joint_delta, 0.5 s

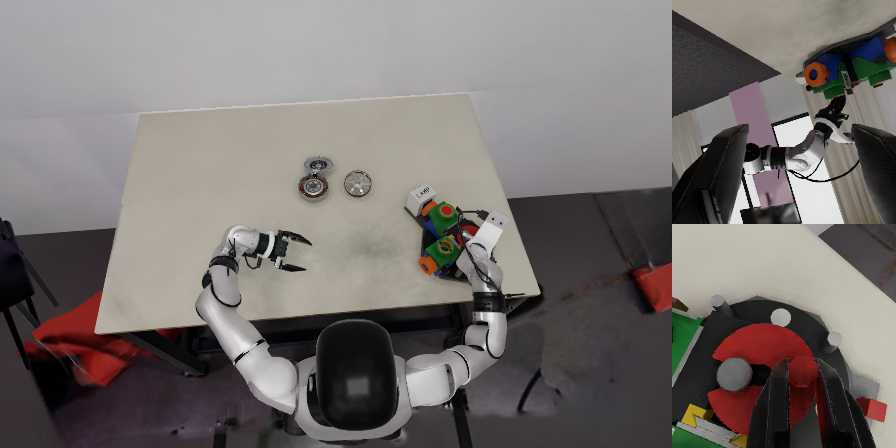R joints -33 -57 2 17 84 45 -49, 367 -379 111, 62 -48 -62, -62 -79 -1, 16. L joints -93 56 -127 39 90 49 74, 322 89 156, -6 -84 -54, 92 -26 30, 59. Camera -100 35 1049, 49 -3 -87, -5 -100 0

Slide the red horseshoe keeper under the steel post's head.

R494505506498498497497484 L500500500500500500500501
